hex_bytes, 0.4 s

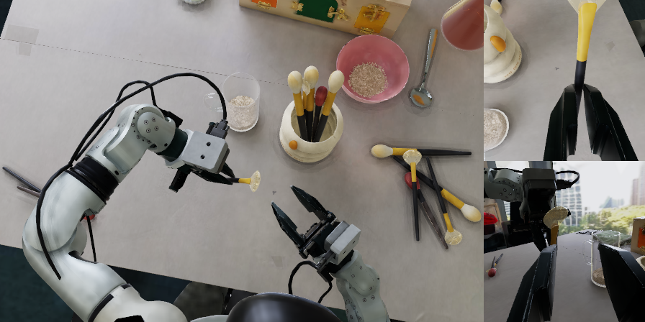R 68 753 135, -66 -25 70, 70 10 70, 34. L -23 785 177, 70 64 -30, -39 0 -92, 7. Camera 908, 0 97 25, 100 0 0

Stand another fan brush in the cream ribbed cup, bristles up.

80080080080080080097B8877C68987EB89882EFFF
